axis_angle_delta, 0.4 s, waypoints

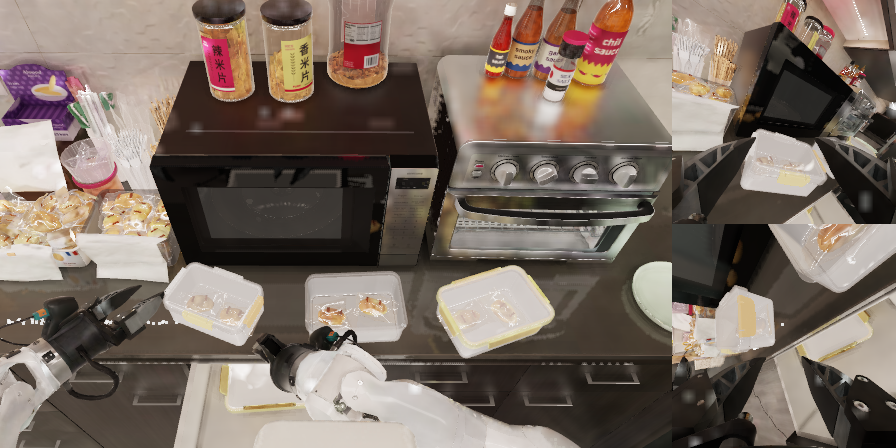R 379 124 52, 49 53 -69, -32 -63 -71, 45. L 444 334 156, 82 -55 -15, -44 -78 44, 74. Camera 0 3 854, 66 1 -75, 2 -100 1

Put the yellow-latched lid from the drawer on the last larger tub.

right position: -1.4 0.3 -5.2; rotation: 0.28 0.58 -0.77 14.4; gripper: 4.2
left position: -0.8 0.5 0.0; rotation: -0.36 -0.88 -0.32 2.9; gripper: 7.3
